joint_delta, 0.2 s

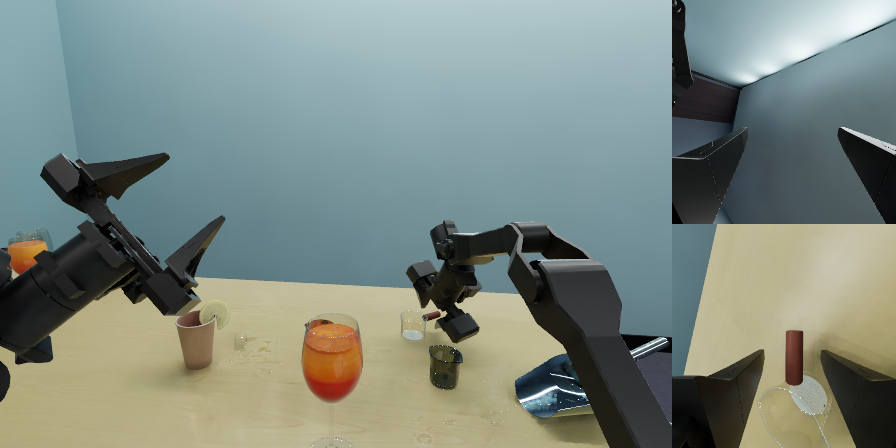R joints 9 141 121 -34 -3 68, 607 -197 41, 57 15 -81, -68 -48 -56, 51. L joints -28 38 16 59 21 -136, 184 135 368, 49 -67 57, 13 70 71, 86. Camera -176 -57 413, 97 10 -20, 10 -100 0

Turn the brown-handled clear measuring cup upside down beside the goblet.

R500500500500500500460 L500500500500500500501
